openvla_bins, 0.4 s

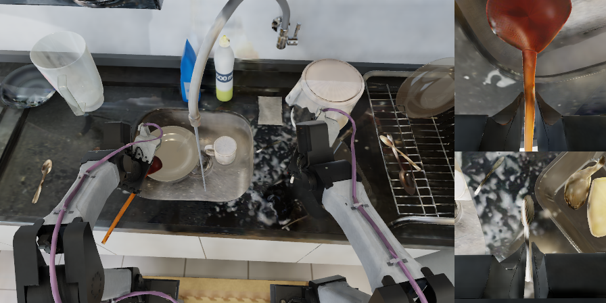R 189 37 801, 12 -19 97, 94 34 -5, 5. L -255 96 851, 4 16 99, 91 39 -10, 12. Camera 849, 1 -48 -88

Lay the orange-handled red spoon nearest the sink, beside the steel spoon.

93 150 135 129 126 131 0 96 99 139 132 117 98 0
